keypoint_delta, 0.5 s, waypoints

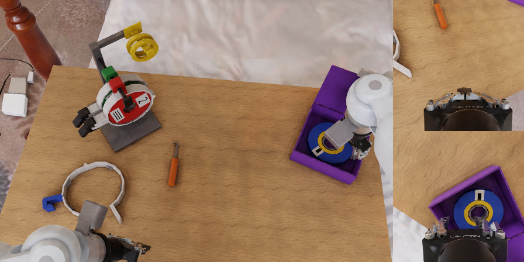R 387 903 436, 17 98 12, -55 -1 83, 55. L -113 921 187, 45 87 21, 85 -35 -40, 0. Camera 1076, 0 88 48, 100 0 0

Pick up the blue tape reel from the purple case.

R509553509503500495498500503 L500500500500500500500500500
